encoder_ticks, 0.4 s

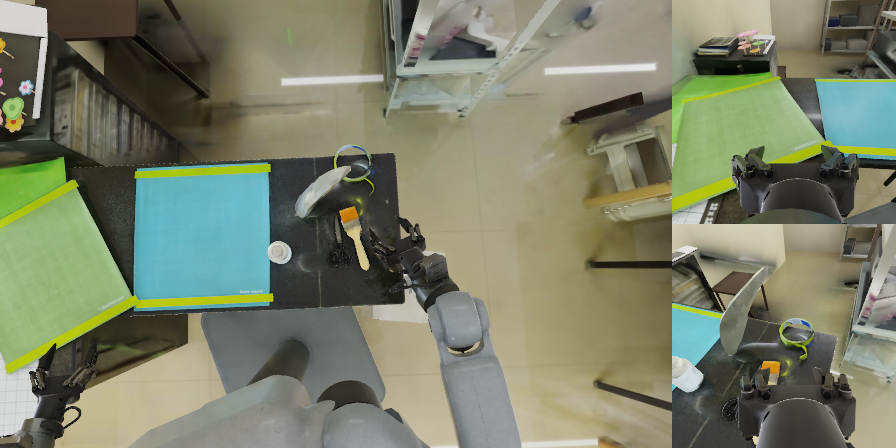R joints 47 -65 -91 137 53 -41 -18, 273 -418 123, 71 8 -70, 4 -100 -8, 68. L joints 118 -70 -71 -137 -23 33 32, 291 320 110, 77 -23 -59, -28 -96 1, 89. Camera 201 -270 1088, 12 -5 -99, -38 -92 0
2587,1306,1014,3602,2657,1586,1840,68,3386,1257,1237,488,1782,2427,2407,89

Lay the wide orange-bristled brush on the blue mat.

2578,1327,902,3663,2736,1581,2049,67,3386,1257,1237,488,1782,2427,2407,89
